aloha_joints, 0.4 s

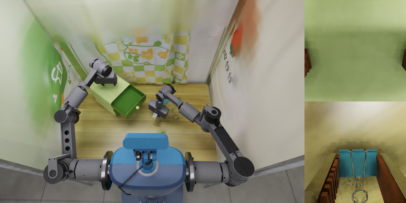R joints -2 112 -23 83 80 -103, 429 -41 26, 7 5 -100, 52 85 8, 25. L joints -25 82 -43 -95 96 -35, 546 279 236, 21 -1 -98, 1 -100 1, 68. Camera -116 -37 1232, 47 3 -88, 2 -100 -2
[-0.444, 1.431, -0.742, -1.650, 1.678, -0.615, 1.00, -0.036, 1.959, -0.406, 1.455, 1.392, -1.793, 0.37]

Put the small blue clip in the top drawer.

[-0.444, 1.431, -0.742, -1.650, 1.678, -0.615, 1.00, 0.200, 1.911, -0.470, 1.638, 1.534, -1.731, 0.14]
